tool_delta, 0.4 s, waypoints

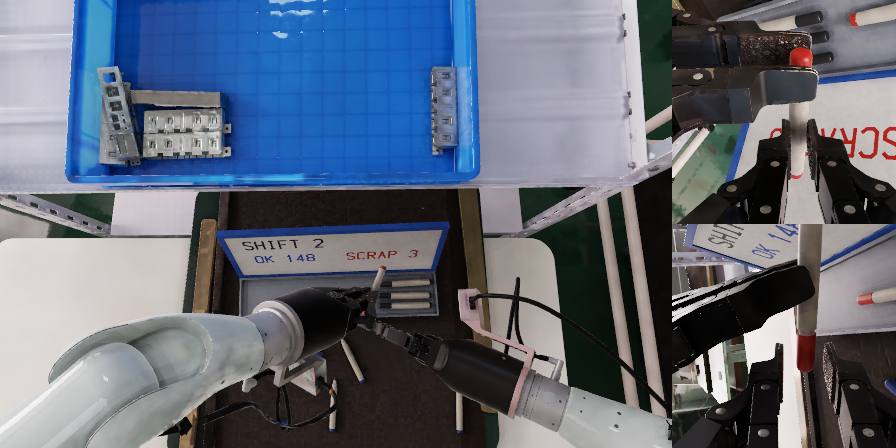R 16 690 -3, -84 41 37, 39 91 -12, 23. L 23 682 40, 48 85 21, -84 39 37, 10. Camera 871, -4 97 22, 100 5 0

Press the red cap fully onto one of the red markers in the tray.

R499502500499500499477 L500500500500500500490
